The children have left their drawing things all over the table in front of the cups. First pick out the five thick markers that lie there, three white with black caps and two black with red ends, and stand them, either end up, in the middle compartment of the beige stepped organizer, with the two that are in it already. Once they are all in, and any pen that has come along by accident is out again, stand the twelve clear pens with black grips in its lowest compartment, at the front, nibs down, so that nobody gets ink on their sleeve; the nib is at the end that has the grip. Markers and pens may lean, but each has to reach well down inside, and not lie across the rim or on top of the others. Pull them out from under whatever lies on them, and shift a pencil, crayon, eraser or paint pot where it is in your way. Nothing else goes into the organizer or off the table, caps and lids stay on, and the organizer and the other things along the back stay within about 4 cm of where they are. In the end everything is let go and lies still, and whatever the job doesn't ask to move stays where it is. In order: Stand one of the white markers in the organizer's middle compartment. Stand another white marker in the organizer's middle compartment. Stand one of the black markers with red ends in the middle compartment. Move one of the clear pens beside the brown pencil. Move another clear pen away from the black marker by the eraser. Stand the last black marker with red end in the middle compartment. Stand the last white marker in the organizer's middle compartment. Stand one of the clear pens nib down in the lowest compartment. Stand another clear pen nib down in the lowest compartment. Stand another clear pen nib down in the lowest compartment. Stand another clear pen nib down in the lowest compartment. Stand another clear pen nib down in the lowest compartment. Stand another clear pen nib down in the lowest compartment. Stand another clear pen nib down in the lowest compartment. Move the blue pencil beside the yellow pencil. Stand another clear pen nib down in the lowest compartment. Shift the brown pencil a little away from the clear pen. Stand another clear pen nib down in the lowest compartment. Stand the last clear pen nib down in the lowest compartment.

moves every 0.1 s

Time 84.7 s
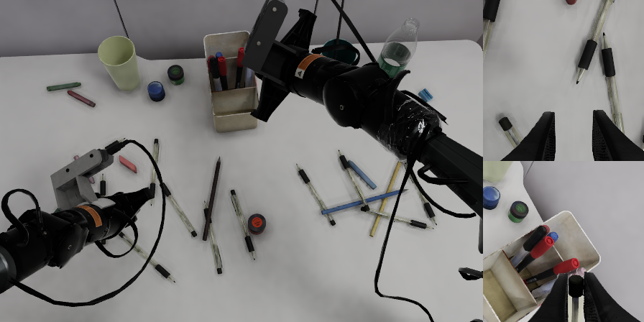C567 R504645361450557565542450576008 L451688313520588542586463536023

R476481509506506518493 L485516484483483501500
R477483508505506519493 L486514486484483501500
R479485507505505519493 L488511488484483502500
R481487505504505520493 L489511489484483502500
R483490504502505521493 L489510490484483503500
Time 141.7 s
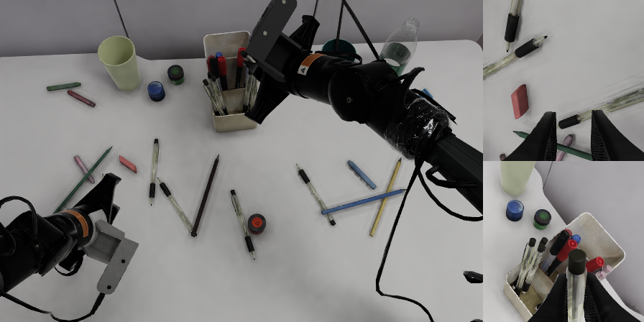C567 R502643357446560559551467580008 L444687310512589544451544424021

R482489512501504513492 L488512487500523515500
R483489512501505512492 L488512487500523515500
R484489511501505512492 L489512487499523514500
R486490510500506512492 L489512488499524514500
R487490509500506513492 L490511488499524514500
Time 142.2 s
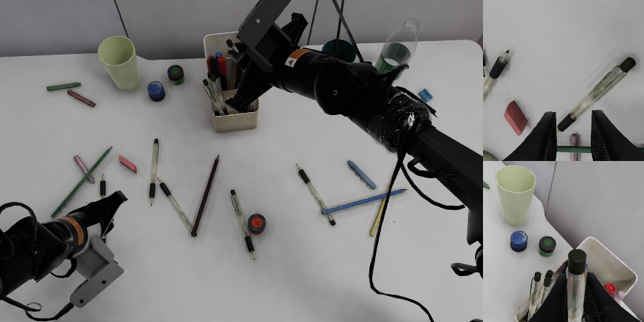C567 R496642361442553561561478576008 L440690307508591541422531446021

R488490509500507512492 L491511488499524513500
R489490508500507512492 L492511489499523513500
R492490506500505509492 L494509491498517510500
R493491506500505509492 L494509491498517509500
R493491506500506510492 L494510490498520510500
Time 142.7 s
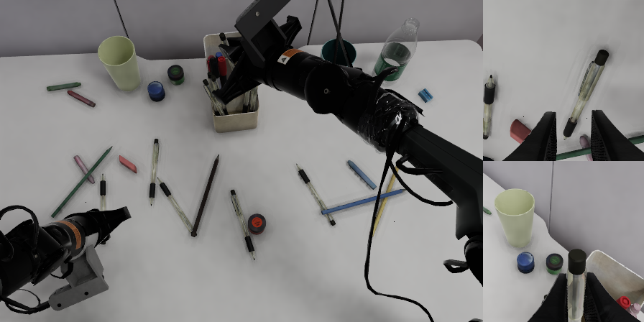C567 R493642364440548564568489572008 L438692305506592539407520468021

R493492506499507511492 L493510489498523512500
R493492506499507511492 L494511489498524512500
R495493504500505507492 L495509491498517509500
R497493503501503504492 L496507492498510506500
R498493502502502502492 L497506493498505503500
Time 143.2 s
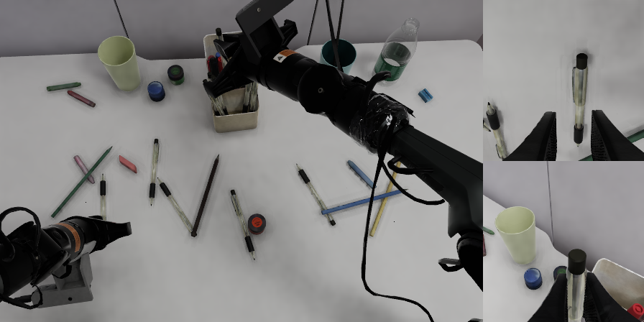C567 R491642365440545566574498568008 L436693304505593537401510488021

R499493501 L497506493498503502500
R499493501 L497506493498503502500
R499493501 L498506493498502502500
R499494501 L498505494
R499495500 L499503497
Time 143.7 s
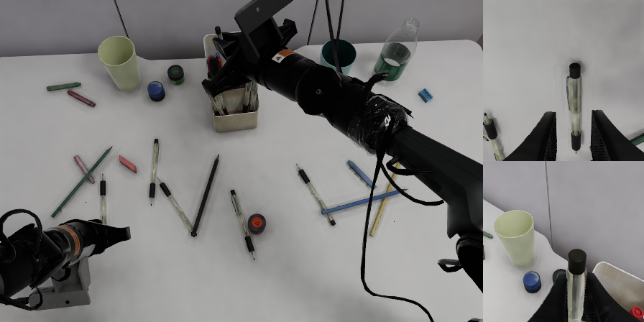C567 R490641365441544568574498567008 L436694303504593536401508490021

R500496500
R500497500
R500498500
R500498500
R500498500
